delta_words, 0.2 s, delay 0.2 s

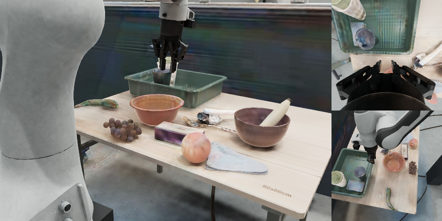R 7 212 1009, -9 99 4, 81 10 -57, 32. Camera 363, 0 35 94, 100 0 0

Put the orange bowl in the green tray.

R right 15 down 10 near 75 tipaway 5 ccw 1 tipleft 5 close 1
